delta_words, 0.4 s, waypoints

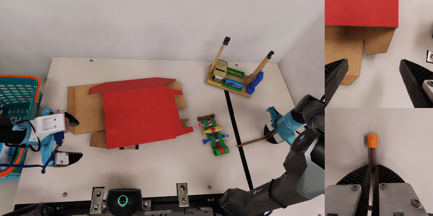R 498 688 268, 7 100 1, 29 -1 -96, 7. L -212 622 207, 58 79 19, 25 5 -97, 92. Camera 711, 9 88 47, 99 -10 0

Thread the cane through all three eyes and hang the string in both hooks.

R left 37 up 2 near 11 tipaway 0 close 7 L right 0 tipaway 0 open 1
